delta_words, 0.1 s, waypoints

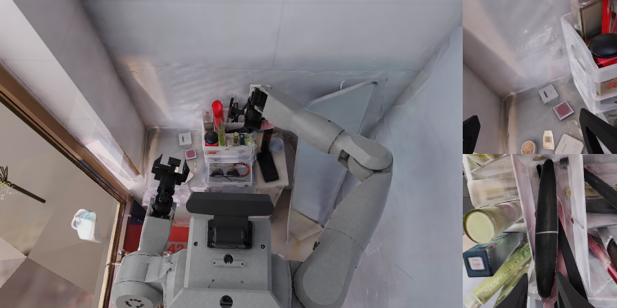R 68 1145 654, -17 98 -7, 13 10 99, 25. L -236 1101 491, 4 32 95, 94 31 -15, 89. Camera 1413, -1 91 42, 100 1 0

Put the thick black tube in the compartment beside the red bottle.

R left 2 down 2 away 8 tipaway 0 close 5 L down 2
